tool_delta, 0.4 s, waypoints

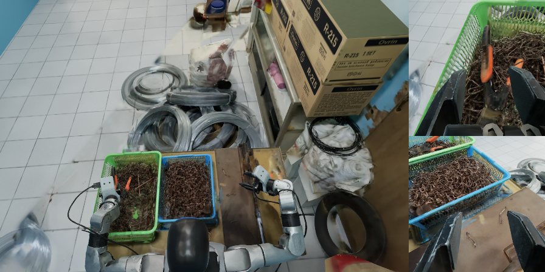R 136 895 404, -80 40 44, 48 2 88, 44. L -423 944 398, -34 54 77, 94 14 31, 40. Camera 1057, -2 82 57, 100 3 0

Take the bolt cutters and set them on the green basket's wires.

R500500500500500500501 L509499497500503499501
